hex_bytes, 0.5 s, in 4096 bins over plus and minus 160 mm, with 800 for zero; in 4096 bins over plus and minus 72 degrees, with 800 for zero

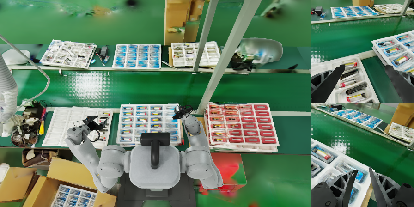R 142 1138 592, -29 55 79, 89 -15 43, 28. L -406 1132 504, 35 59 73, 92 -6 -39, 82. Camera 1280, -1 88 48, 100 2 0

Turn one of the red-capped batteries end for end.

87A68F8598E56E96BCAAB800800800800800800000
